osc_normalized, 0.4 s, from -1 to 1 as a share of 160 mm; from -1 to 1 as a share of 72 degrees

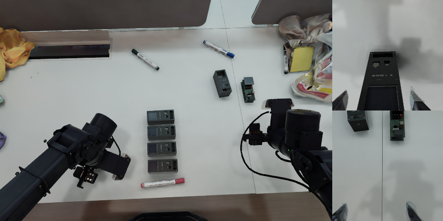R 345 -300 142, 58 0 -82, 1 -100 1, 57. L 276 204 81, 6 16 -99, -93 37 0, 62. Camera 158 -3 756, 38 -2 -93, -3 -100 1

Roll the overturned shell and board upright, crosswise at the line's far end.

[0.000, 0.000, 0.000, 0.000, 0.000, 0.000, -0.32, -0.022, -0.045, 0.012, 0.355, -0.117, 0.003, -0.44]
